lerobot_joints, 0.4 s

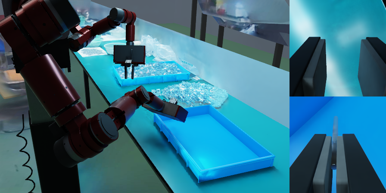R joints 118 -62 24 91 3 -36 -136, 463 -252 59, 68 42 -61, 52 -86 -1, 3. L joints -124 -109 141 -79 -33 103 54, 386 80 131, -14 -27 -95, -89 46 0, 20. Camera -41 -1166 584, 35 85 -39, 93 -38 0
{"right_j1.pos": 118.1, "right_j2.pos": -62.5, "right_j3.pos": 24.3, "right_j4.pos": 91.4, "right_j5.pos": 3.2, "right_j6.pos": -36.0, "right_j7.pos": -135.6, "right_grip.pos": 4, "left_j1.pos": -124.2, "left_j2.pos": -108.5, "left_j3.pos": 140.9, "left_j4.pos": -78.8, "left_j5.pos": -32.7, "left_j6.pos": 103.3, "left_j7.pos": 54.1, "left_grip.pos": 26}

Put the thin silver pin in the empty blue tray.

{"right_j1.pos": 115.1, "right_j2.pos": -65.2, "right_j3.pos": 26.8, "right_j4.pos": 85.6, "right_j5.pos": -1.0, "right_j6.pos": -33.8, "right_j7.pos": -134.1, "right_grip.pos": 0, "left_j1.pos": -124.2, "left_j2.pos": -108.5, "left_j3.pos": 140.9, "left_j4.pos": -78.8, "left_j5.pos": -32.7, "left_j6.pos": 103.3, "left_j7.pos": 54.1, "left_grip.pos": 25}
